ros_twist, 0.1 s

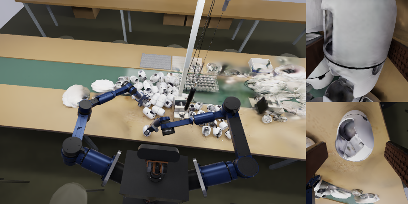R 333 70 122, 19 32 -93, -86 50 0, 73. L 634 126 31, 31 -25 -92, -70 59 -40, 70. Camera -183 19 1285, 55 3 -83, 9 -100 3

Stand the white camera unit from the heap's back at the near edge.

right_twist: {linear: {x: -0.006, y: -0.012, z: 0.044}, angular: {x: 0.00, y: 0.00, z: 0.00}}
right_gripper: {position: 0.075}
left_twist: {linear: {x: 0.000, y: 0.000, z: 0.000}, angular: {x: 0.00, y: 0.00, z: 0.00}}
left_gripper: {position: 0.062}
